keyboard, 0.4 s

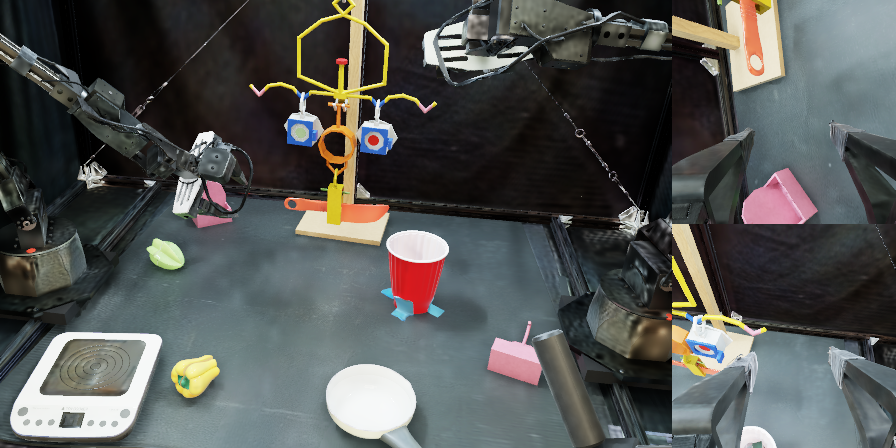R 201 233 935, 2 45 89, 100 -8 2, 53. L -161 503 1021, 66 63 40, -22 68 -70, 57. Camera 618, 2 47 88, 100 -4 0

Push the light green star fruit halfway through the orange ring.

R> x1 L> a53 f5 w5 k11 e7 j5 z6
